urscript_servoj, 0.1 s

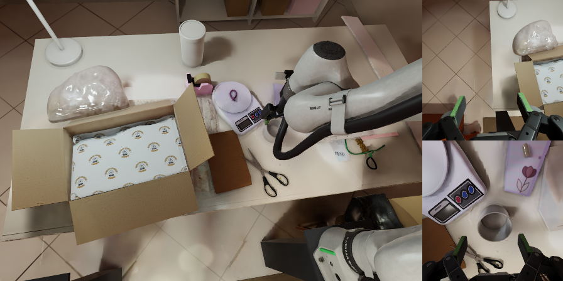R joints 6 6 8 -145 -3 151 25, 439 -368 89, -2 -1 -100, -10 -99 1, 91. L joints 5 -62 6 -159 2 127 10, 352 541 412, 49 1 -87, 1 -100 0, 91. Camera 109 -14 809, 37 -13 -92, -16 -98 8
servoj([0.1042, 0.1118, 0.1464, -2.5375, -0.0500, 2.6298, 0.4311]) # right
rq_move(1) # right
servoj([0.0838, -1.0849, 0.1134, -2.7815, 0.0403, 2.2082, 0.1744]) # left
rq_move(0) # left

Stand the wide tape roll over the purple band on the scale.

servoj([0.0945, 0.0882, 0.1516, -2.5597, -0.0214, 2.6436, 0.3868]) # right
rq_move(0) # right
